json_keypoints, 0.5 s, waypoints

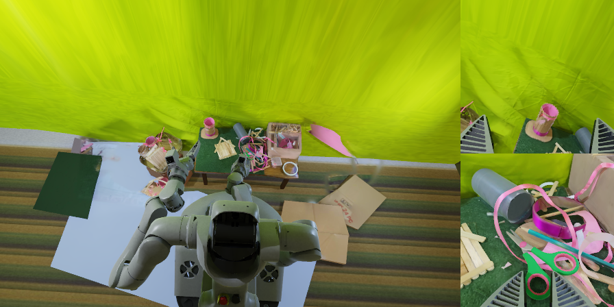R 553 -63 23, 74 -19 -64, -25 -97 1, 28. L 447 237 337, 92 1 -39, 14 -94 30, 119. Camera -156 17 1366, 49 1 -87, 5 -100 2
{"right": {"points": [463.8, -40.0, 99.7, 558.9, -39.6, 22.6, 547.0, -86.6, 22.9]}, "left": {"points": [336.8, 235.9, 383.4, 457.2, 171.8, 357.9, 437.5, 302.9, 315.4]}}

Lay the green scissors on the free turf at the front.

{"right": {"points": [426.0, -20.8, 132.1, 517.6, -38.0, 55.9, 511.8, -57.1, 55.8]}}
